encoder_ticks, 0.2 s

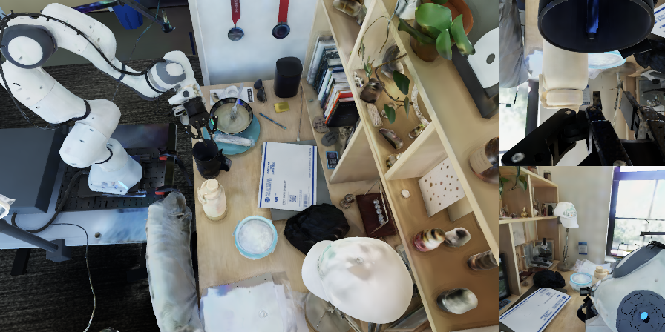R joints -24 -26 56 -157 -47 121 129, 380 -4 244, 29 -82 -50, 94 34 0, 26. Camera 474 -630 1266, 4 45 -89, 100 -9 0
1772,1756,2685,257,1513,3427,3515,26

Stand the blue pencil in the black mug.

1746,1806,2661,324,1512,3447,3448,35
